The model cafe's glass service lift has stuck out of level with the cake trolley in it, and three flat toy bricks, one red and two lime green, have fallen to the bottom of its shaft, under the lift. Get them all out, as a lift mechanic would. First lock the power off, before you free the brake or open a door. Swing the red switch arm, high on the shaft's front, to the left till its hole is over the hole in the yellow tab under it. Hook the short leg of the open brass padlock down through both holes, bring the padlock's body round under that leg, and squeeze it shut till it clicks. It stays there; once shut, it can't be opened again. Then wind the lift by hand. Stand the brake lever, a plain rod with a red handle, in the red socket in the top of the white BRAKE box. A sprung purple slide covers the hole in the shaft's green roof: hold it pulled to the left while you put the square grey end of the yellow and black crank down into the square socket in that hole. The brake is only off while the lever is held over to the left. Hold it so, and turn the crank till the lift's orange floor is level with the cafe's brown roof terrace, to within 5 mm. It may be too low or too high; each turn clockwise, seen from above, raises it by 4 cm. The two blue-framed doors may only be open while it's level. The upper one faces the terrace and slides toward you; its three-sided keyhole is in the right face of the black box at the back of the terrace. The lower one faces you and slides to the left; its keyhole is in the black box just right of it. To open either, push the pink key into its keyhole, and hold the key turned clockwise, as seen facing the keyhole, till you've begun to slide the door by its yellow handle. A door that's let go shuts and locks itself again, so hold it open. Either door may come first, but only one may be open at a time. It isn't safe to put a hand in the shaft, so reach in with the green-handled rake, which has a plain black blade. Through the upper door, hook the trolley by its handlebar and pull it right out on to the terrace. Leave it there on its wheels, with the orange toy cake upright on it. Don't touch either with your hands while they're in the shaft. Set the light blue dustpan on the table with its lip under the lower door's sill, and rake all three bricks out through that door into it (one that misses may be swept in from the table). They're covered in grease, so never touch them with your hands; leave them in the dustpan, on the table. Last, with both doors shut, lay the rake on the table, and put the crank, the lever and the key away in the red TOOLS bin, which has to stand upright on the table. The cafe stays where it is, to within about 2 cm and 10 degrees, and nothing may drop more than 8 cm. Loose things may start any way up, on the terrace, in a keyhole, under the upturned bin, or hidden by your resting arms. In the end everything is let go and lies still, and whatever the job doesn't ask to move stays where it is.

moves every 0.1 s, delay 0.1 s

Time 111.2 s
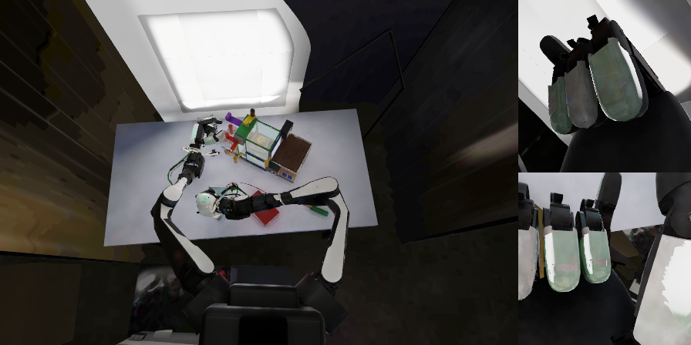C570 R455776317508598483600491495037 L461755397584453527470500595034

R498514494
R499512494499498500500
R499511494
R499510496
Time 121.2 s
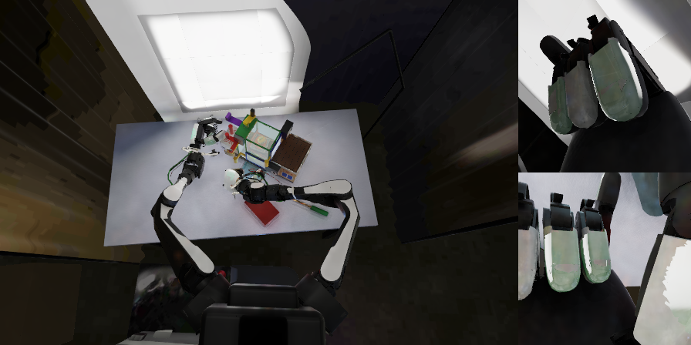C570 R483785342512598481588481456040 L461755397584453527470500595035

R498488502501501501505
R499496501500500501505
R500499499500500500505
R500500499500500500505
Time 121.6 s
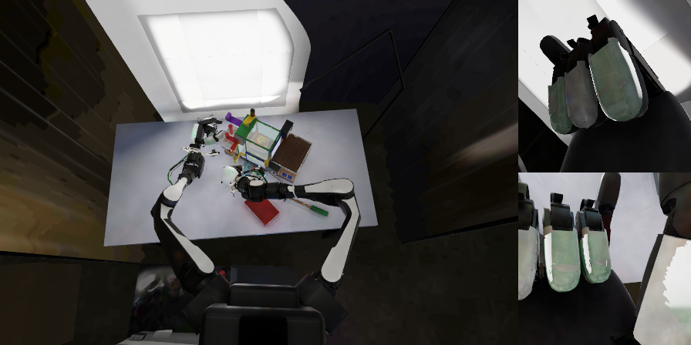C570 R483780343511598483587482455040 L461755397584453527470500595035

R500500499500500500505
hold
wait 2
R498492496499498503500 L491500493500501503540
R497484494499496505500 L483500486501503506540
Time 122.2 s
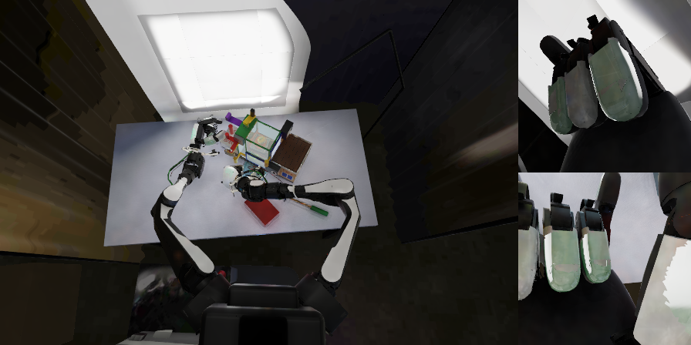C570 R483780343511598483588482455040 L460755397584453527470500595039

R495488488499492509540 L480502476501507510540
R494493485500489513540 L483505469502509514537
R499499488499492509540 L489504478501506510528
R504501488499493508530 L491504477501507509519
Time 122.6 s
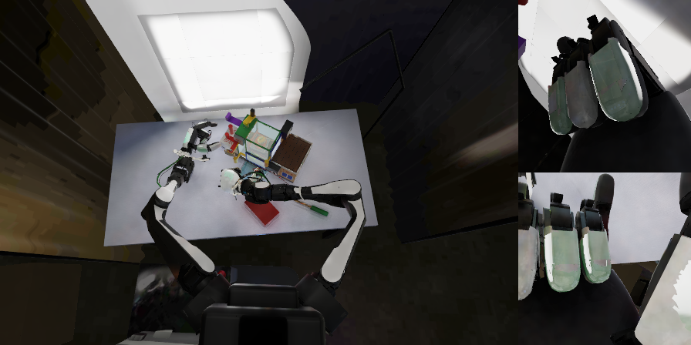C570 R478776338500599483594495466068 L454757388592465518479494598079

R502498487499492511521 L491506470501509511512
R502498489499493509514 L492506475500507510508
R506497492499494507509 L490504475500507510506
R507495494500493508507 L489505470501509512506
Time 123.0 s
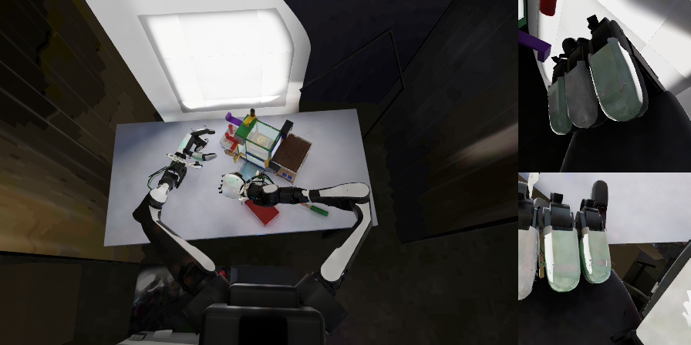C570 R477774333488598482597507476088 L451760378597478507491491599088

R507495496500494506506 L490505475501508510505
R512498497500494502505 L489505475501508509505
R513499496499493501505 L489507470501509511505
R511499497499494501500 L491506476501507510505
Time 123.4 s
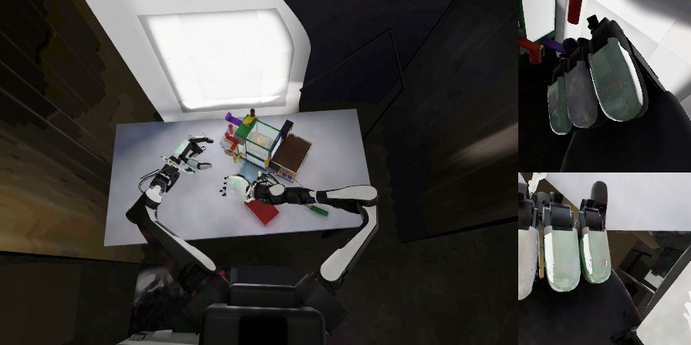C570 R478773330483597480598514485090 L448763367600492495504489599089

R514501495498491498500 L491504475501508510505
R517502491497487495500 L489506470501510512505
R515501496500489495500 L491504476500508509505
R512496500499489497500 L490504476500508509505
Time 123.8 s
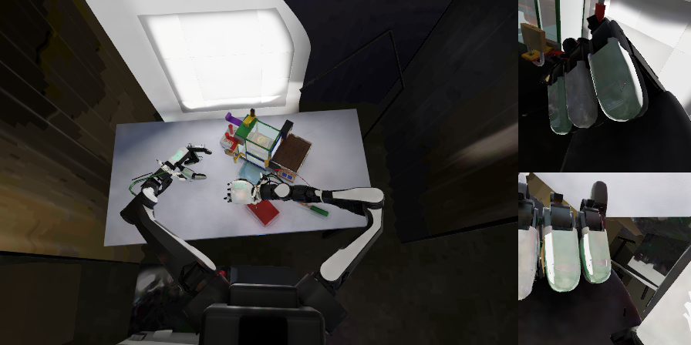C570 R482774325489596473599511500090 L444766356598507482518489598089

R510493497497486497500 L490506470501510511505
R507493499498489498500 L491505476500508509500
R508493498498489498500 L491504476500507509500
R510494495496486497500 L489506471501509512500
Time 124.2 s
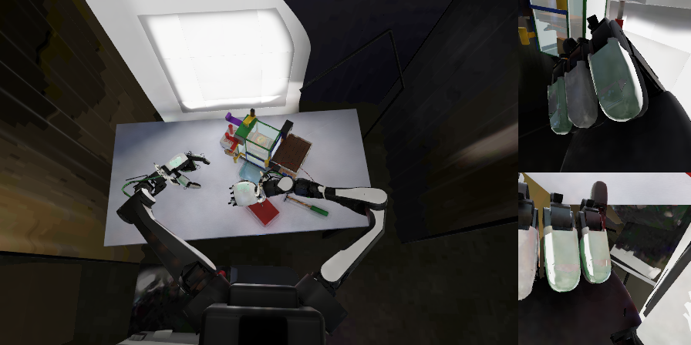C570 R486772323498595469598508516090 L440768347594520471531491595090

R509496496497489497500 L491504475500508509500
R511498497497489497500 L491504476500508509500
R513500494496487496500 L490506472501510511500
R511500495497489497500 L492504476500508508500
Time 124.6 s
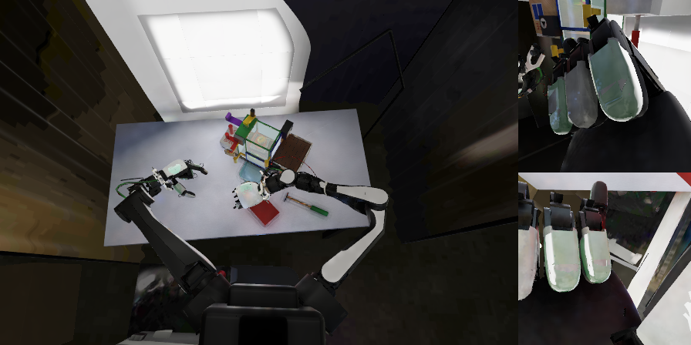C570 R490772320508593464595505532090 L436771336586534461543495590090

R510501496497487496500 L493502480499506506500
R511502495496486495500 L493503482500506507500
R507502496497489497500 L495502486500505505500
R506502496497488497500 L498500494
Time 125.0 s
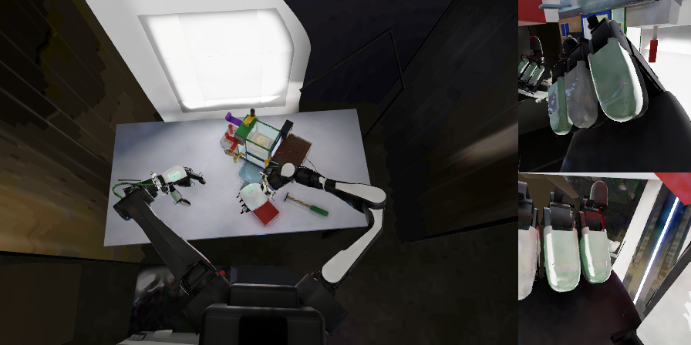C570 R495773317519590462588501547090 L433773328578542453552499585090

R508503496497486496500
R506503497498488497500
R502504498498493498500
R501505499499495499500
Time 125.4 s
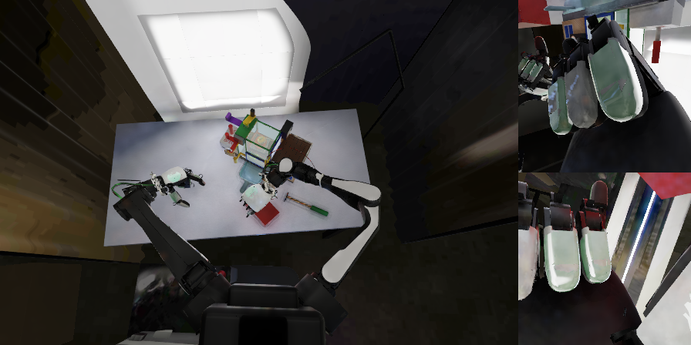C570 R499774316529588462580500560090 L432773327577542452553500585090

R501507499499496499500
R501508499499497499500
R502508498499497499500
R501506498
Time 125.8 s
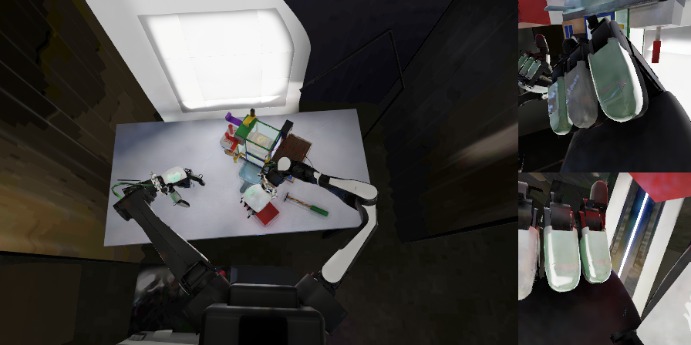C570 R499776316531587463577499564090 L432773327577543452553500585090

R500504499
R500502499
hold
hold
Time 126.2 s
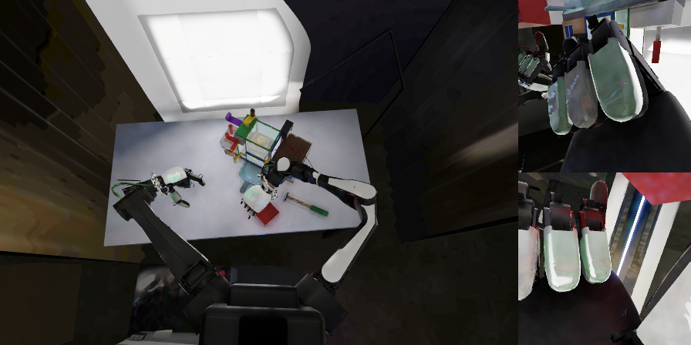C570 R499777316532587463576499565090 L432773327577543452553500585090

hold
R501506499
R501512499
R502515498
R503516497
R502517497
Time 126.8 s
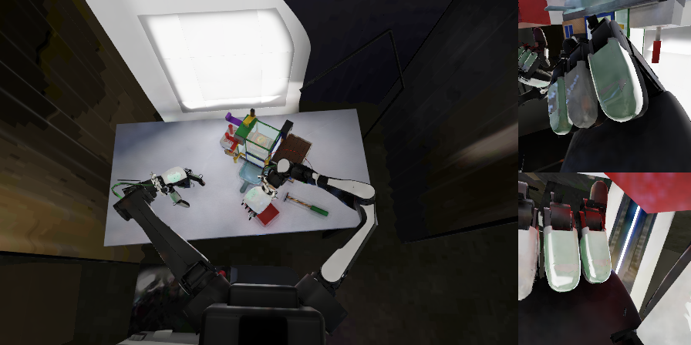C570 R500781315532587463576499565090 L432773327577543452553500585090

R502518498
R501519498
R500519498
R500513498499500499460
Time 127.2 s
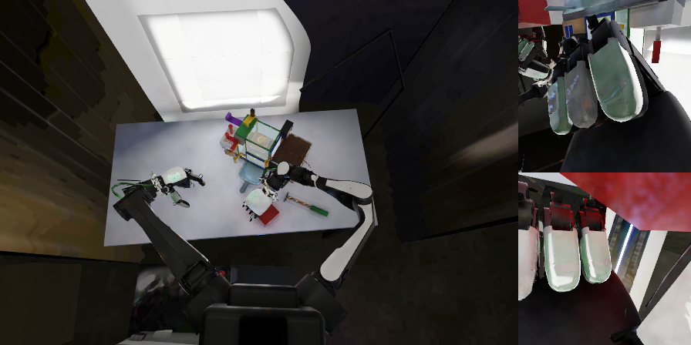C570 R501787315533587464576499565090 L432773327577543452553500585090

R499506498499500499460
R499501499499500500460
R499501499499500500460
R499501499500500500460
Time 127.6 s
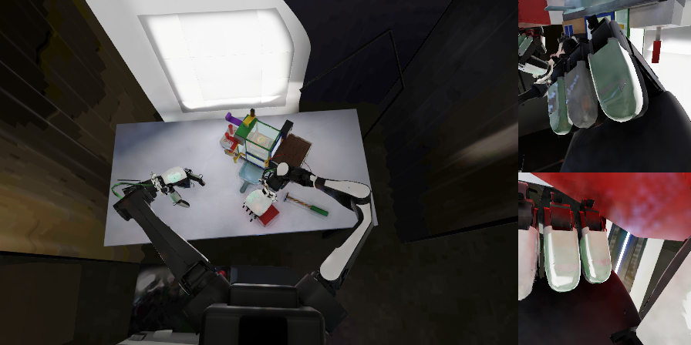C570 R501789315533587463576499565083 L432773327577543452553500585090

R499493499
R499485499
R499480500
R498476501
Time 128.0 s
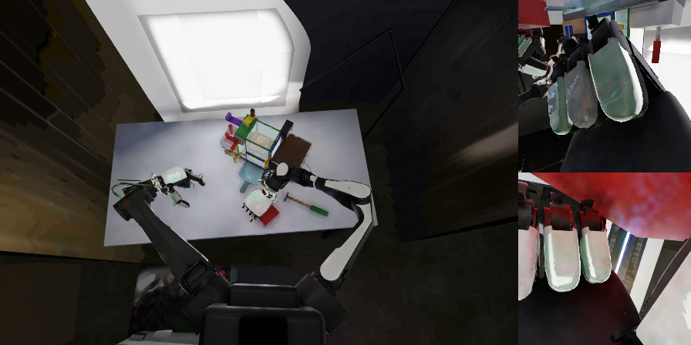C570 R501787314534586463576498565083 L432773327577543452553500585090

R498475502
R498474502
R498482503
R498490503
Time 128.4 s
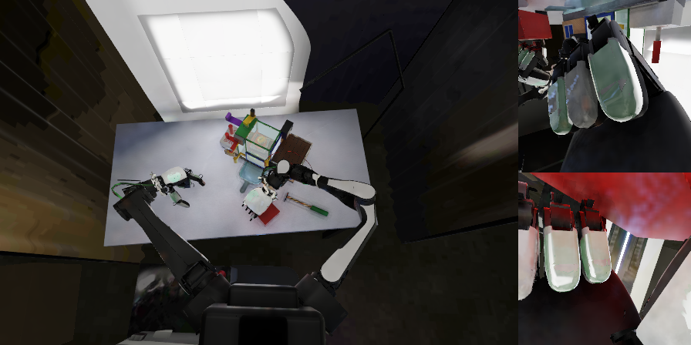C570 R501780314534586463576498565083 L432773327577543452553500585090

R499495502
R499497500
R499497500
R499497500
R499497500
R499497500
R499497500
R499497500
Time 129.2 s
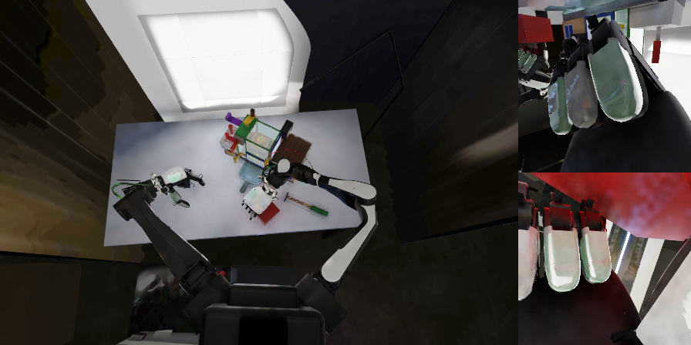C570 R501779315533587463576498565083 L432773327577543452553500585090

hold
hold
hold
hold
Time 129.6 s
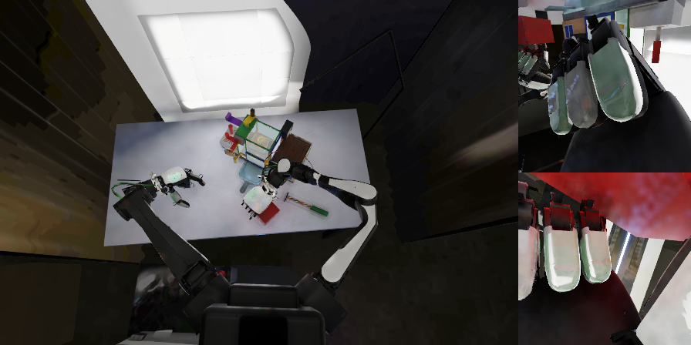C570 R500778315533587463576499565083 L432773327577543452553500585090

hold
R495496501502498504490
R491492502504497508490
R486487503506497512490
R483486504507497515490
R481487504508497516490
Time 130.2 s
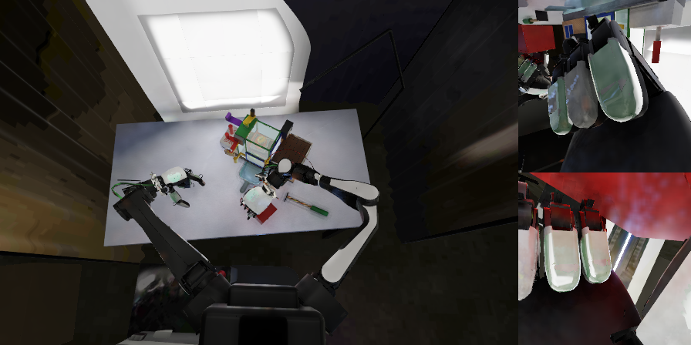C570 R496775315523593470572504569083 L432773327577543452553500585090

R480490505508498515490
R479493504509498515490
R478495503509498515490
R479497501509498515490
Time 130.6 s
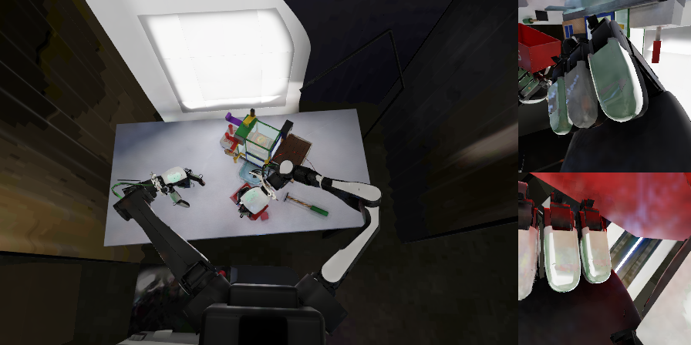C570 R487770318502599485567510573083 L432773327577543452553500585090

R479499500509498514490
R480501499509498514490
R479501498509498514490
R479503495509498513490
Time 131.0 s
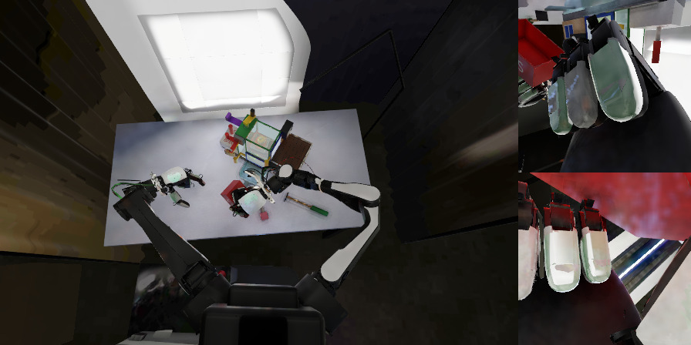C570 R478767320480598500563513577083 L432773327577543452553500585090

R479504493510498513490
R480505491510498513490
R481507490510499512490
R481509489511499512490
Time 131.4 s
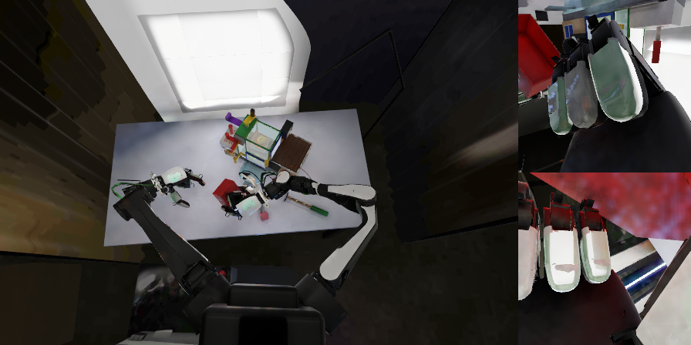C570 R470766320461590517559511580083 L432773327577543452553500585090

R481511489511499512490
R481513488510498512490
R481515488510498512490
R481517489510498512490
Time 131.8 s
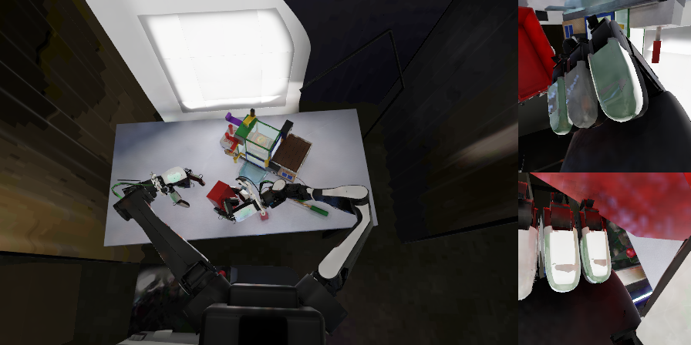C570 R463767319444576533556506582083 L432773327577543452553500585090

R481518488510498512490
R482519487510499512490
R483519485509499512490
R487522484506499508490
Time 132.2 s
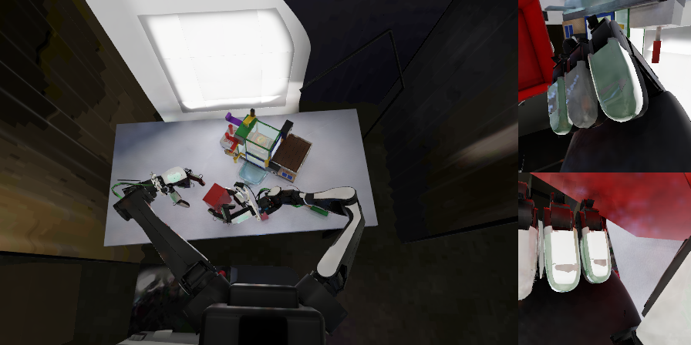C570 R457771318432558546556500583083 L432773327577543452553500585090

R490524485504498506490
R493523488501498503490
R496522491
R497513493500499500518
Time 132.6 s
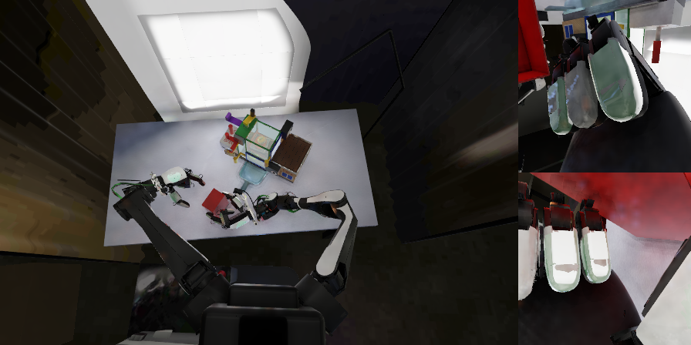C570 R454778316429550549556499583083 L432773327577543452553500585090

R498505494500499501518
R499503496500499500514
R500504498500499499509
R500504499500500499506
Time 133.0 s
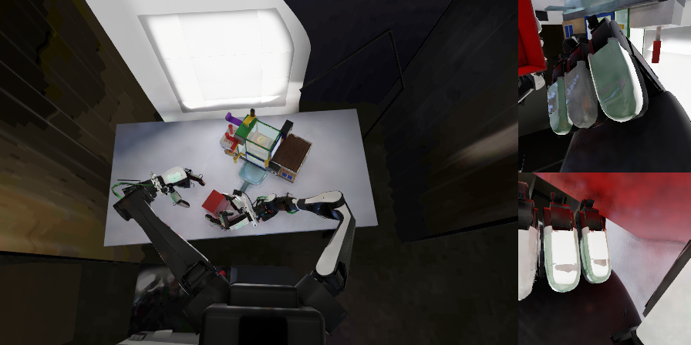C570 R453779315427549548555500583088 L432773327577543452553500585090

R500504499501500500505
R500504498501500500505
R500504498500500499505
R505497495
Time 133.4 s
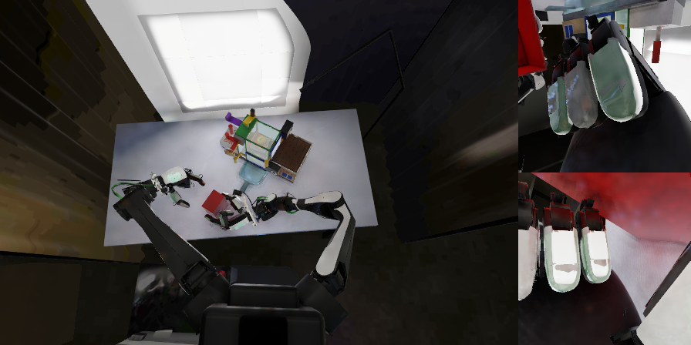C570 R453779315427549548555500583090 L432773327577543452553500585090

R510490493
R515485491
R517485493
R518484494
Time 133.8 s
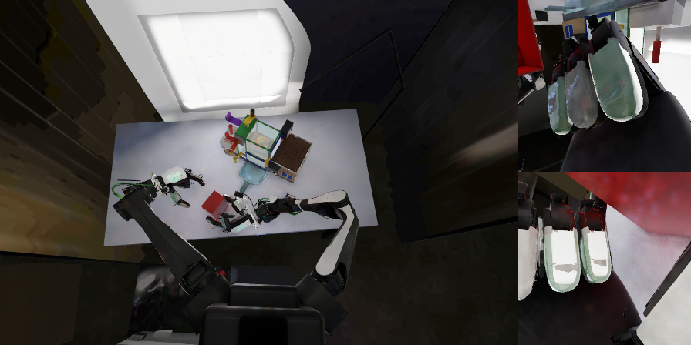C570 R455775311427550547554501584090 L432773327577543452553500585090

R518484495
R513491498
R507499502
R503503503
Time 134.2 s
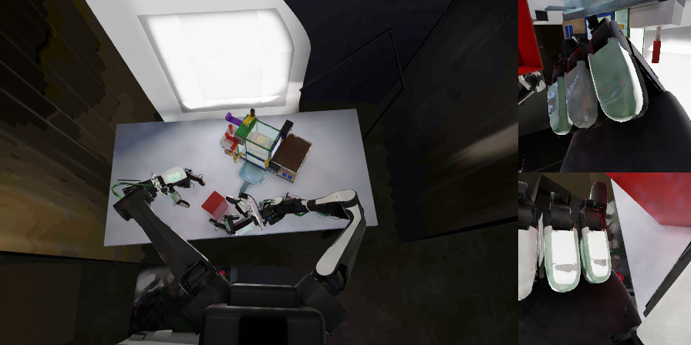C570 R460769309427549547554501584090 L432773327577543452553500585090

R502503501
R501503500
R501503500
R501502500
R501502500
R501503500
R501503500
R501503499
R501503499
R501503500
R509494496499501498500
R517485493498502497500
R524491496494505494463
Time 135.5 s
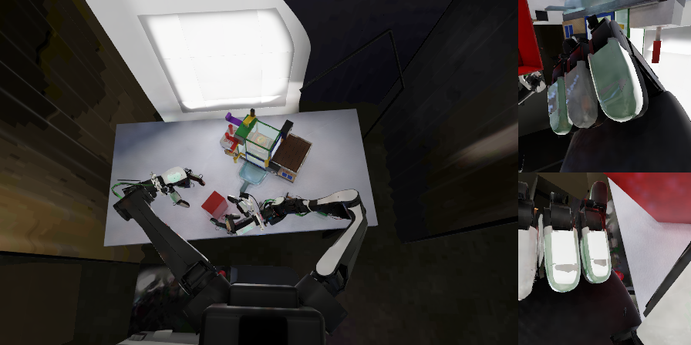C570 R461768308428551547556501583090 L432773327577543452553500585090

R528503502490508490463
R530513505489510487474
R531515504489511487489
R532515503488511487500
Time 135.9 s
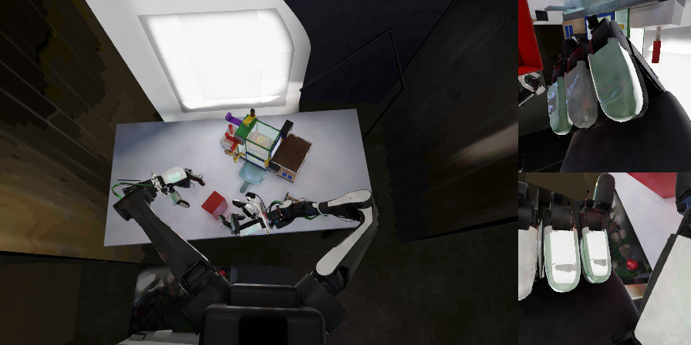C570 R469767308439565545564507577059 L432773327577543452553500585090

R532515502488511487500
R532514503489511487500
R532514502489511487500
R531514502489511487500 L506503498500502501500
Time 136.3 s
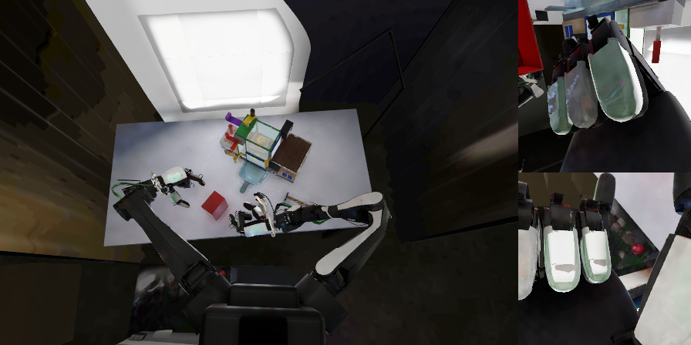C570 R479772308456582538576510565058 L432773327577543452553500585090

R531514501488511487500 L512505496500504501500
R532513501489511487500 L516505496500505500500
R532512502489512488500 L517505496500505500500
R531512502489512488500 L517506497500504500500
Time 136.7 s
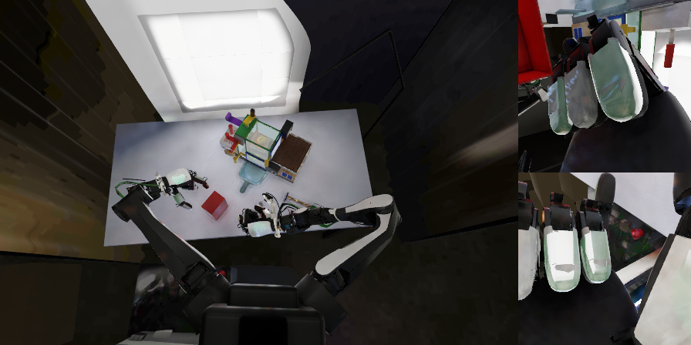C570 R489777307475593526586509550058 L436775325573544447558500581090

R530513501490511488500 L517506496500504500500
R520508502495507492500 L511504498
R517506501495506493500 L505501500
R516507499494507493500
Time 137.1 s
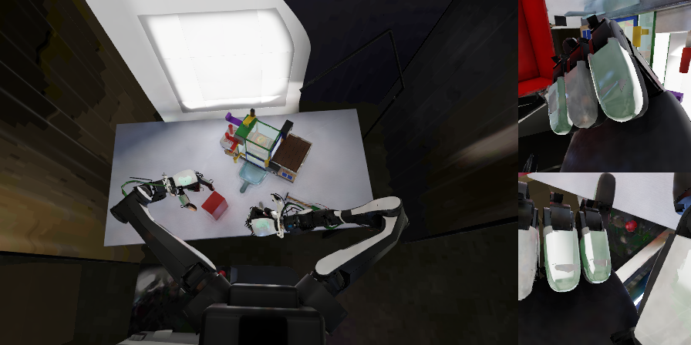C570 R498781306489598514593505537058 L441776324570544444562501578090

R515506501496507493500
R511505501497504495500
R507506501499502498500
R504507502500501499500
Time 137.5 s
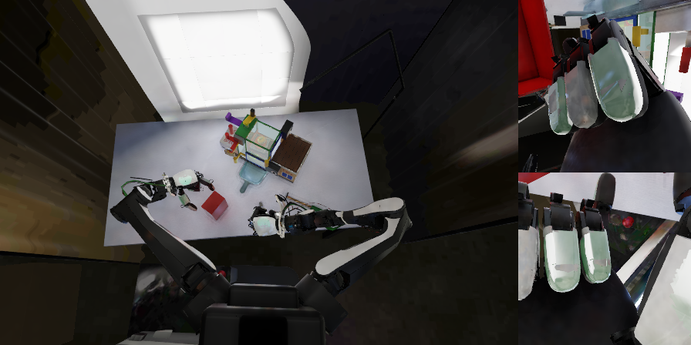C570 R502783306496600508595501530058 L441776324570544444562500578090

R505510499
R504511499499501498500
R504512499
R503512498499500498500
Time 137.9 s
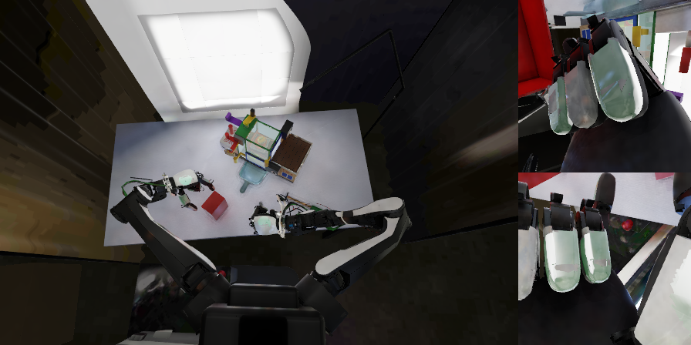C570 R503785306497600507596501528058 L441776324570544444562500578090

R503509498
R502506499
R501504499
R502503500
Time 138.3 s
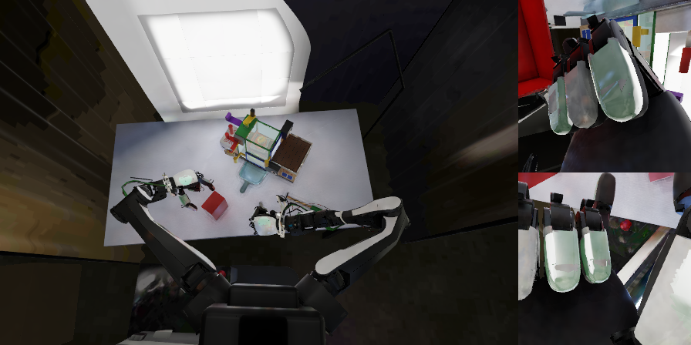C570 R504786306498600506596501528058 L441776324570544444562500578090

R502503500
R502503500
R502503500
R502503500
R502503500
R502503500
R501502500
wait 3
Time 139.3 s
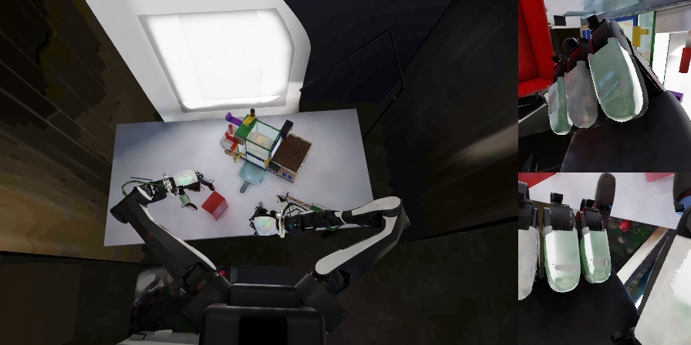C570 R504787306498600506596500528058 L441776324570544444562500578090

R500501500500500500490 L502501500
R500501500500500500490 L504501501
R501501500500500500493 L505501502
L506501501
L508503498
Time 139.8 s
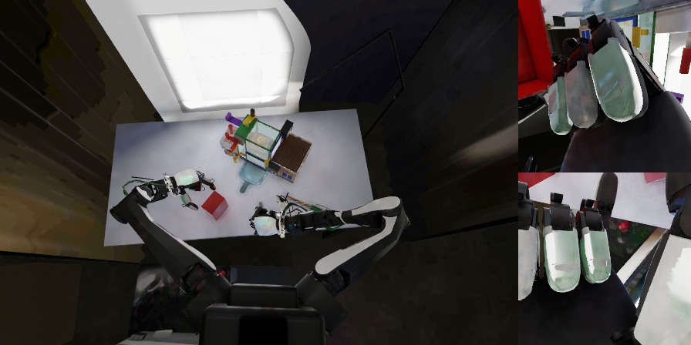C570 R504787306498600506596500528049 L442777324570544444562500579090

L509505494
L511506492
L511506491
R500505500 L511505492
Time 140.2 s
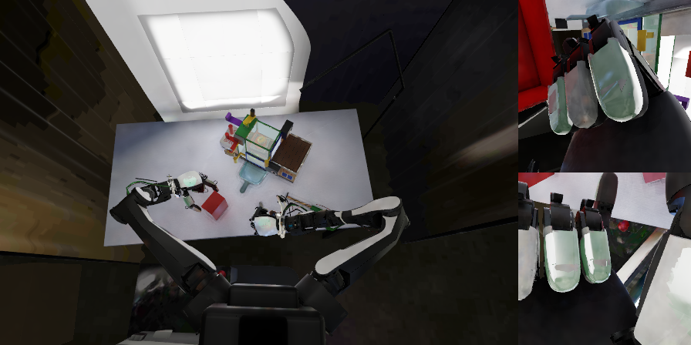C570 R504787306499600506596500528049 L446779322570545444562500578090

R500510499 L511505492
R500515498 L511505492
R500516496 L511505492
R499513496 L508503495499500499460
